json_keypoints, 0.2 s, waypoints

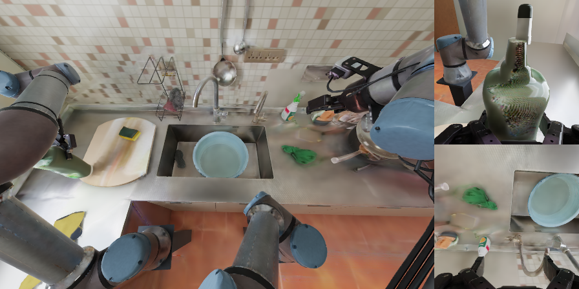R 376 -347 615, 47 2 -88, 1 100 2, 88. L 336 654 406, -84 -17 -51, -21 98 2, 73. Camera 67 2 966, 49 -2 -87, -4 -100 0
{"right": {"points": [320.2, -348.7, 720.6, 375.6, -400.7, 613.3, 377.0, -293.1, 615.8]}, "left": {"points": [436.5, 675.1, 467.1, 325.7, 699.7, 406.5, 345.4, 609.2, 404.6]}}

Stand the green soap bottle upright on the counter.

{"left": {"points": [390.0, 793.4, 458.8, 283.3, 804.3, 398.9, 291.3, 752.4, 398.2]}}
